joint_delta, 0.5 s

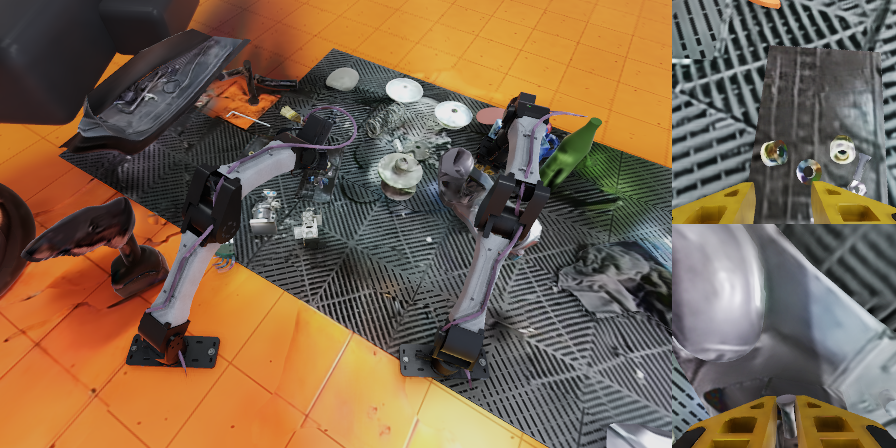R joints -19 145 147 -78 -5 11, 512 -467 100, 25 1 -97, -48 -87 -14, 9. L joints -32 141 122 -34 -19 -22, 549 27 72, 66 -3 -75, -6 -100 -2, 27. Camera -173 -49 848, 54 0 -84, 3 -100 2

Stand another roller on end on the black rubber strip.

R490521530519511519491 L482536504527469464499
